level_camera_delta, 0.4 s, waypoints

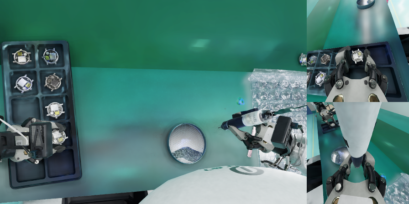R 455 765 122, -87 26 42, 44 1 90, 29. L 26 827 75, 88 43 20, 12 20 -97, 36. Camera 865, 29 94 20, 95 -30 0

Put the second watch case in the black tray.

R500501500500500500471 L502500503501500499464
